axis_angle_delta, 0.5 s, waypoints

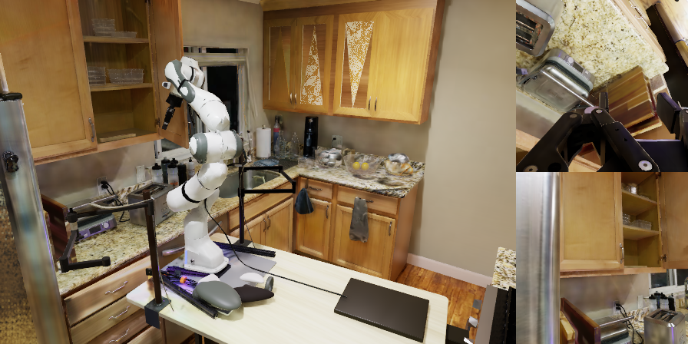R 233 -95 643, 32 24 -91, -62 78 -1, 48. Camera -994 1187 959, 46 -83 -31, -88 -48 0

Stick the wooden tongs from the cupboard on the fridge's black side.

position: 21.7 -2.0 -4.7; rotation: -0.64 -0.02 0.77 23.4; gripper: 4.9
